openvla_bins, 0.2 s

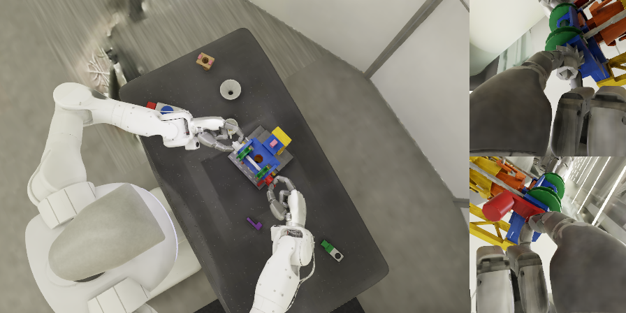R 117 82 1044, -65 -59 48, -76 57 -32, 0, tips -41 -94 187, -39 -97 187, -23 -77 97, -4 -81 91, 15 -88 82. L 3 -35 1062, 72 69 -2, 69 -70 18, 21, tips -42 83 195, -42 113 195, -21 75 100, -1 76 94, 18 83 84. Camera 1322, 0 -16 -99

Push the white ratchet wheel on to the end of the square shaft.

128 128 128 128 128 128 0 128 128 128 128 128 128 128 128 128 128 128 128 128 128 128 128 128 128 128 128 128 70 128 128 128 128 128 128 128 128 128 128 128 128 128 128 128
